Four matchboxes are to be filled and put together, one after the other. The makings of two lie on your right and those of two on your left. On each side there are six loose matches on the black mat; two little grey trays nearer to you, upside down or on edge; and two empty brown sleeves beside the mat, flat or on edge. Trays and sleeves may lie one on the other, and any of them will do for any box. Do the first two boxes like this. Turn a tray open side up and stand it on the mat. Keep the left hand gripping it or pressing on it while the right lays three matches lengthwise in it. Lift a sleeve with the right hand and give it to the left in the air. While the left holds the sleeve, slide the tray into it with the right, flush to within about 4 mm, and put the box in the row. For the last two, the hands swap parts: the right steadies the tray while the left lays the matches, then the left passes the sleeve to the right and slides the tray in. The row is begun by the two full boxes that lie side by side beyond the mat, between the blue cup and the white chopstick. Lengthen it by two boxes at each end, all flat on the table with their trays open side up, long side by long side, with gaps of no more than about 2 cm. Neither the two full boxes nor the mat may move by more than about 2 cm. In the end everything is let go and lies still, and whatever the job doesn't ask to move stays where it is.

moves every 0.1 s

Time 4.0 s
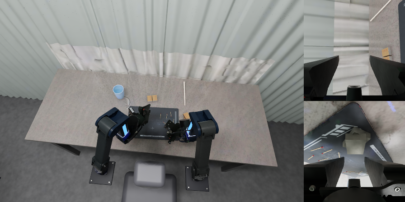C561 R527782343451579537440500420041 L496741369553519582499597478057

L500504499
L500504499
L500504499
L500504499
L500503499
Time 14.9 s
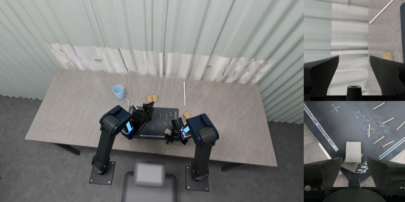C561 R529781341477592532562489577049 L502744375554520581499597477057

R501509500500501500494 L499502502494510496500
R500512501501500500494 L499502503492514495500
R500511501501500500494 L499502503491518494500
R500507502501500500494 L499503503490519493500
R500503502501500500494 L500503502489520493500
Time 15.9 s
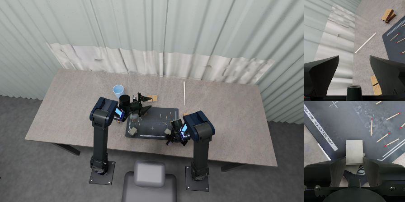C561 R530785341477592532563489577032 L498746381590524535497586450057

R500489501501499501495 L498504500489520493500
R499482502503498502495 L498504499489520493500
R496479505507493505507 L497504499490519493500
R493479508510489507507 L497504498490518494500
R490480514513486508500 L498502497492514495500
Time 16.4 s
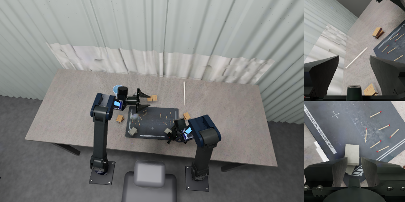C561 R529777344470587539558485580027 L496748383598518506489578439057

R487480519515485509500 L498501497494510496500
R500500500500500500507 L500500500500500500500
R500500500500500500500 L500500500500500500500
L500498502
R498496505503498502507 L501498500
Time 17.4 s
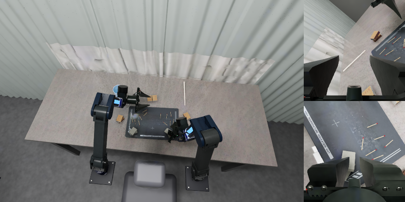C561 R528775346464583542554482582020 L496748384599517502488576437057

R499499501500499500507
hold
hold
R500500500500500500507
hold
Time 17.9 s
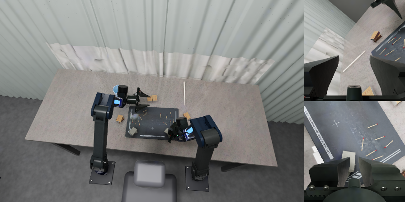C561 R528775346464583542554482582017 L496748384599517502488577437057

hold
R500499500500500500507
R500499500
R500500500
R500501500500500500507
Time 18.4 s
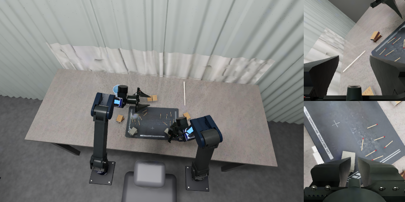C561 R528774346464583542554482582014 L496748384599517501488577437057

hold
hold
R500500500500500500507
hold
hold
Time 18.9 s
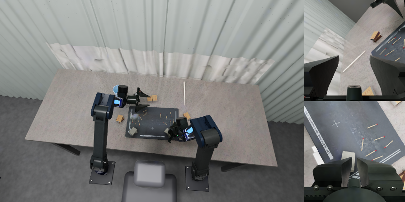C561 R528775346464583542554482582010 L496748384599517501488577437057

R500500500500500500507
hold
hold
R500500500500500500507
hold
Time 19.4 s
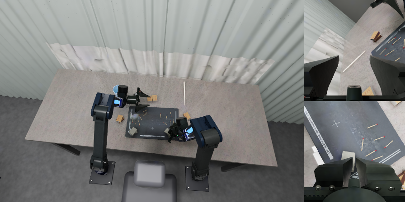C561 R528775346464583542554482582006 L496748384599517501488577437057

hold
R500500500500500500507
hold
hold
R500500500500500500507
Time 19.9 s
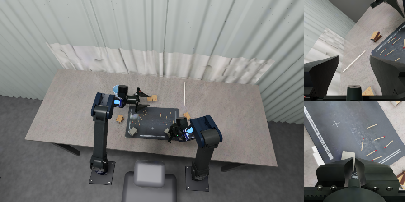C561 R528775346464583542554482582003 L496748383599517501488577437057

hold
hold
R500500500500500500507
hold
hold
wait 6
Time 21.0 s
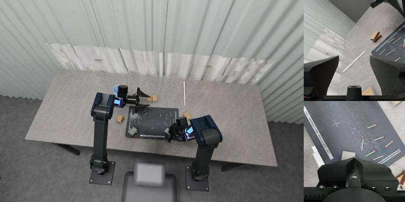C561 R528775346464583542554482582000 L496748383599517501488577437057

R500500500500500500540
R500500500500500500540
R500500500500500500540
R500500500500500500532
R500500500500500500520
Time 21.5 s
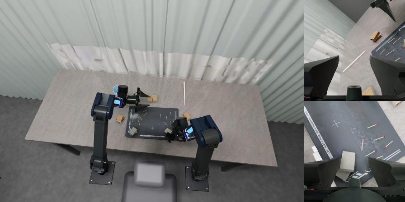C561 R528775346464583542554482582059 L496748383599517501488577437057

R500500500500500500508
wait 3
R500500500499501500500
R500501499498501499500
R501503497494503496500
R502504496491505493500
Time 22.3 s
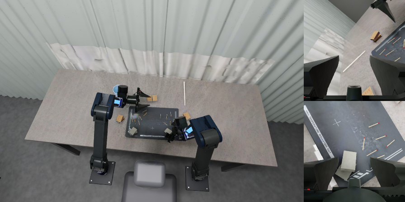C561 R527775346466586539554484583063 L496748383599517501488577437057

R504506494487507490500
R505508492485509489500
R506509491483510488500
R507510490483509488500
R506506491489506491500
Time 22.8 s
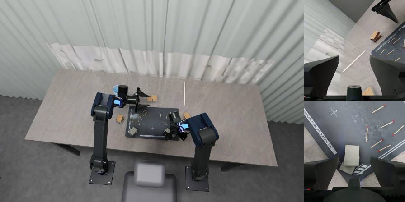C561 R528778345482596523561492579063 L496748383599517501488577437057

R505506492492505493500
R504508494492505494500
R503507497493504495500
R503506496495503496500
R503506497497502497500
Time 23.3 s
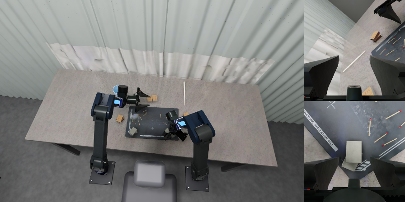C561 R529780343490598514564495577063 L496748383599517501488577437057

R503504498498502498500
R502501499
R502500499
R502500499
R502501498
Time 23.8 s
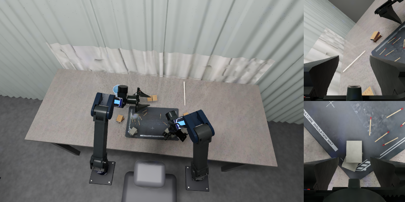C561 R529781343491599513565496576063 L496748383599517501488577437057

R502501499
hold
hold
hold
hold
R500503499500500500495
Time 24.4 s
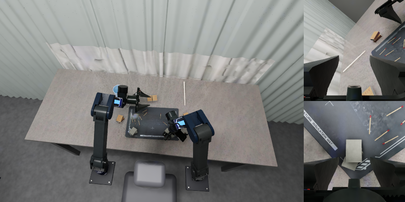C561 R529782342492599513565496576063 L496748383599517501488577437057

R500506499500500500495
R500507500500499500494
R501508500500499500494
R501508500500499500494
R500507500500500500494
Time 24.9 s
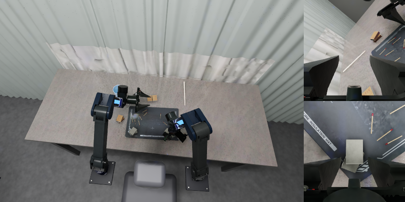C561 R529785342492599512565496576054 L496748383599517501488577437057

R501504500500500500494
R501502501501500500494
R500500501501499500494
R501500500500499500494
R501501499500500500494
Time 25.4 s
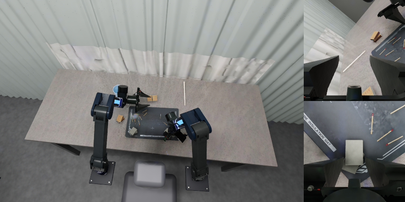C561 R529786342492599512565496576043 L496748383599517501488577437057

R501501499500500500494
R500500500500500500494
R500500500500500500494
R500500500500500500494
R500500500500500500494
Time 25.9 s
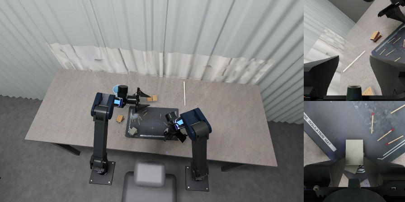C561 R529786342492599512565496576033 L496748383599517501488577437057

R500500500500500500494
R500500500500500500494
R500500500500500500495
R500499500500500500493 L502498496
R500498500 L504496493501500501500
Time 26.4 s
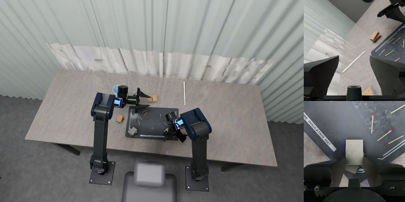C561 R530786342492599512565496576032 L496748382599517501488576437057

R500492500 L508492489502501501500
R500486500 L509489488504500501500
R500480501502498501490 L508491488504500501500
R499477502505496503490 L506492492503499501500
R497478505509492505490 L503495497
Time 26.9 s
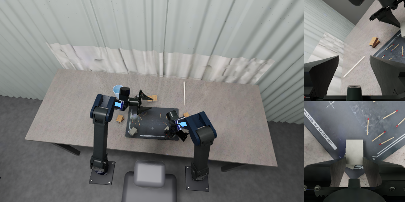C561 R530778343490598517563493577032 L500744377598518500486579440057

R494481508511489507490 L501498500
R491483513513488509490
R490483516515487510490
R489483517516486510490
R488483518516486510490
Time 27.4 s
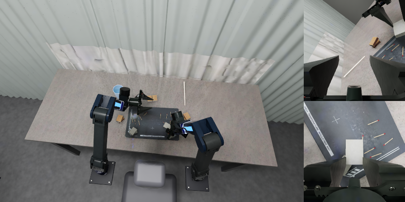C561 R527771348474591533550483585032 L500744377598518501486579440057

R488483519517486510490
R488483519517486510490
R488483520517486510490
R488483520517486510490
R488483519517486510490
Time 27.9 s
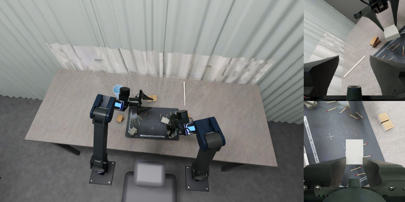C561 R523765356454576546536469588032 L500744377598518501486579440057

R487482519517486510490
R487482519518486510490
R487482519518486510490
R487481520518486511490
R488480520519486511490
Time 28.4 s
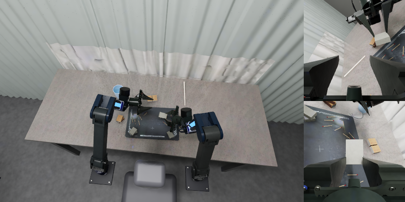C561 R519760363437559550526455585031 L500744377598518501486579440057

R488480519519486510490
R488480519519486510490
R488481518519486510490
R488481517518486510490
R489481516518486510490
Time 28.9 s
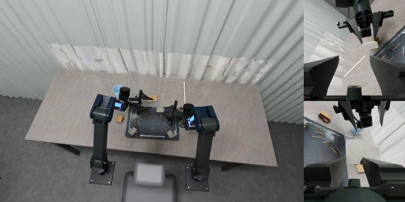C561 R515754373418533547517436575031 L500744377598518501486579440057

R490483514516488509490
R492486509513490507490
R493488507511492505490
R495489507510493505490
R496490506509494504490
